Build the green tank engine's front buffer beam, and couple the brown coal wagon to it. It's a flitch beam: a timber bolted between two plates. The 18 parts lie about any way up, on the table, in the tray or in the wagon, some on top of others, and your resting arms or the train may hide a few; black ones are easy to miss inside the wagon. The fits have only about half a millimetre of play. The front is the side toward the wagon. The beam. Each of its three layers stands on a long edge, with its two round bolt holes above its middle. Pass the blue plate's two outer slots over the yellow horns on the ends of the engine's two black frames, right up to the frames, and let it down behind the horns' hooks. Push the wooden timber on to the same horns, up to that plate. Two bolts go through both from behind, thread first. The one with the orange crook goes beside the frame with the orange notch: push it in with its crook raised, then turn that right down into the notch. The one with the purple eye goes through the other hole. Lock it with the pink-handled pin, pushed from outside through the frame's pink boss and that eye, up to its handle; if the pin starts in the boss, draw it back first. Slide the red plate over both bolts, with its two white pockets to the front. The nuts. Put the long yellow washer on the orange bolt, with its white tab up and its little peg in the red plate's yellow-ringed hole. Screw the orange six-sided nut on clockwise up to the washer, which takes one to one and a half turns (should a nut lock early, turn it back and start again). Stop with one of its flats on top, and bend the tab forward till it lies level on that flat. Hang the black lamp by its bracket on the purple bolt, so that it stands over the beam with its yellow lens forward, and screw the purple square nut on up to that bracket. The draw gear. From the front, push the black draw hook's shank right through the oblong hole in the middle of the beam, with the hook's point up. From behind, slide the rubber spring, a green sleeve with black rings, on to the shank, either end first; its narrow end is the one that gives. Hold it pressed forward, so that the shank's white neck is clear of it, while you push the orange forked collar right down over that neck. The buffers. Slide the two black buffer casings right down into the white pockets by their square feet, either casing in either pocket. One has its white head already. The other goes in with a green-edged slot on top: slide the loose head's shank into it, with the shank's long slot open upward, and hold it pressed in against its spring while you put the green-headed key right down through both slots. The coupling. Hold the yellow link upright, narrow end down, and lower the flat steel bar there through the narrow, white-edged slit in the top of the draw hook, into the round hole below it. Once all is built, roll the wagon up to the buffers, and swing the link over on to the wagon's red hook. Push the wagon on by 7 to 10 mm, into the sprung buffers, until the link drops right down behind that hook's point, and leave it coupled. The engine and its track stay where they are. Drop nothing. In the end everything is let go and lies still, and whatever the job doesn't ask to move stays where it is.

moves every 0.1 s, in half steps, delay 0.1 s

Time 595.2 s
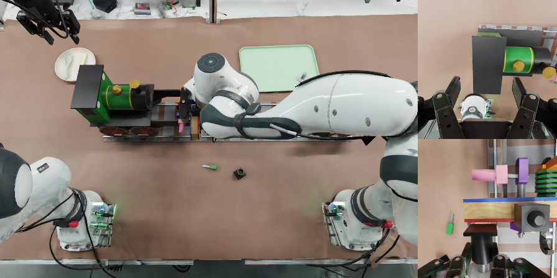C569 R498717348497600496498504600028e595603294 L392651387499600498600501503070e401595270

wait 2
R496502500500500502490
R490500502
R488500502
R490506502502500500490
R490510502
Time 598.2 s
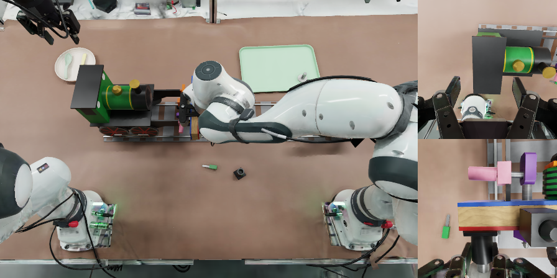C569 R498724348498600496498504600028e591606294 L392651387499600498600501503070e401595270

R494524502
R494520502
R496522502
R496522502
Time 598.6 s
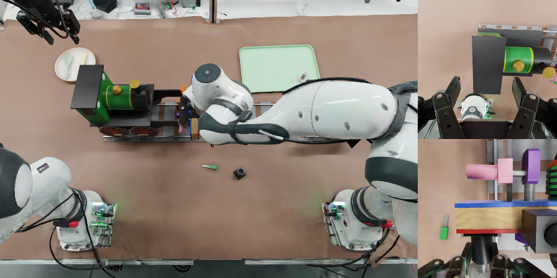C569 R498726348498600496498504600028e590607295 L392651387499600498600501503070e401595270

R496520502502500502490
R496522502
R496524502
R496522502
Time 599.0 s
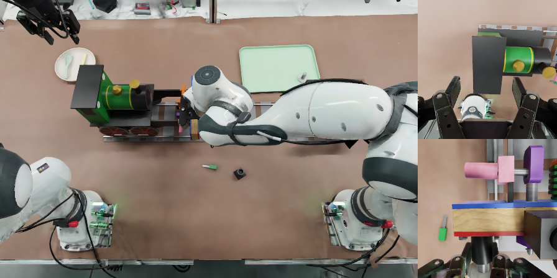C569 R498728348499600497498503600028e590607295 L392651387499600498600501503070e401595270

R496522502
R496522502
R496522502
R496522502
R496522502
R496522502
R496522502
R496522502
R498510502500500500490
R498498502
R498500502500500500522
R498500502500500500522
R498500502500500500522
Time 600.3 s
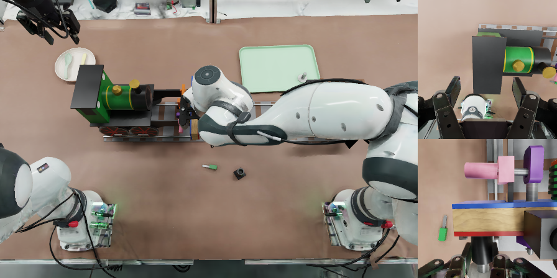C569 R498728348499600497498503600028e590607295 L392651387499600498600501503070e401595270

R500500500500500498516
R508504500498500498505
R512504500
R512504498
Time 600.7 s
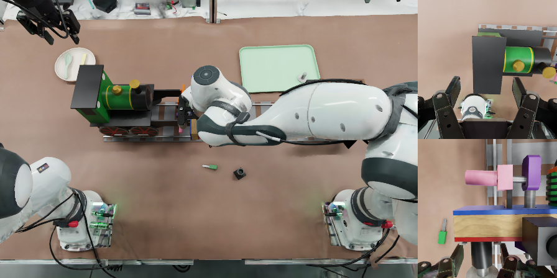C569 R496728349497600497498503600050e589608295 L392651387499600498600501503070e401595270

R512504498
R512504498
R512504498
R512504498
R512502498
R512478500
R512454500
R514430496498494498500
R520408492498488498500
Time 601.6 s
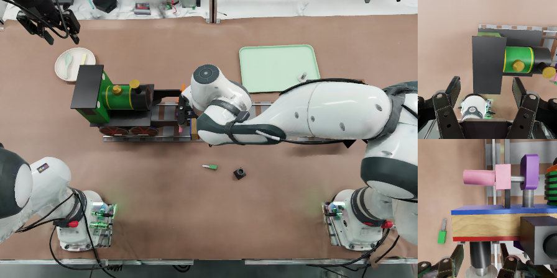C569 R496727349497600497498503600050e590607295 L392651387499600498600501503070e401595270

R548402462502456498500
R579404439504428500500
R607426409506406500507
R629448383506396500507
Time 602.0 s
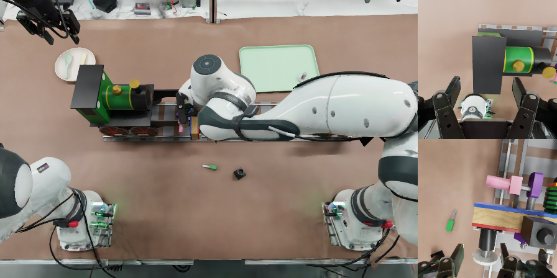C569 R497715346497600496476503597050e596603293 L392651387499600498600501503070e401595270

R641486373508394500507
R641516373508394502500
R631554385508402502500
R621582397508408502500
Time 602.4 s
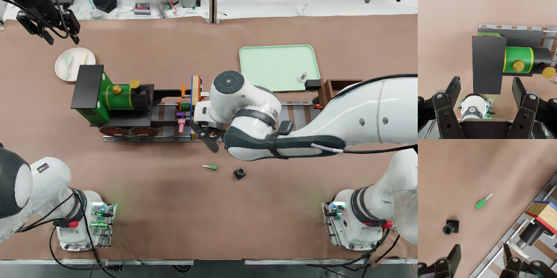C569 R512713330499600497430502571057e611595289 L392651387499600498600501503070e401595270

R605604415508418502500
R591618427508426502500
R573620443506438502500
R558618455506448502500
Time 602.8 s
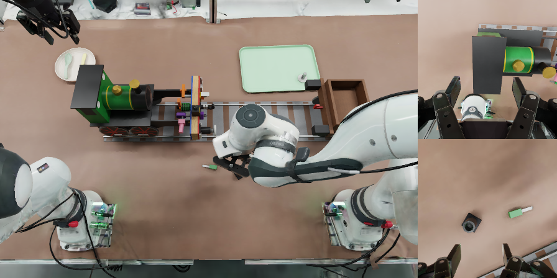C569 R525728318498600498407499538057e616593287 L392651387499600498600501503070e401595270

R538606470504466500500
R522596482504480500500
R512564488502490500500
R506536490500494500500
